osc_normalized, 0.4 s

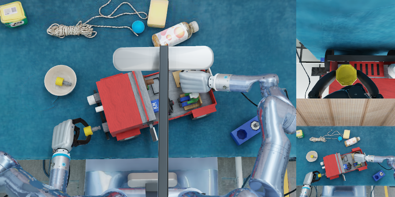R 449 -143 75, 21 -16 -96, -18 96 -20, 7, tips -26 101 103, -49 108 129, -53 87 95, -55 85 65, -70 83 53. L 253 226 64, 25 -84 -48, 96 29 -1, 29, tips 21 100 116, 44 119 138, 38 76 82, 48 75 63, 62 70 51. Camera 49 14 1346, 25 0 -97, 0 -100 0

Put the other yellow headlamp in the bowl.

[-0.001, 0.009, 0.007, 0.006, -0.001, -0.004, 0.50, -0.010, -0.004, 0.017, -0.011, 0.046, 0.023, 0.000, 0.000, 0.000, 0.000, 0.000, 0.000, 0.000, 0.000, 0.000, 0.256, 0.137, 0.118, 0.117, 0.103, -0.149, 1.00, 0.000, 0.000, 0.000, 0.000, 0.000, 0.000, 0.000, 0.000, 0.000, 0.000, 0.000, 0.000, 0.000, 0.000, 0.000]
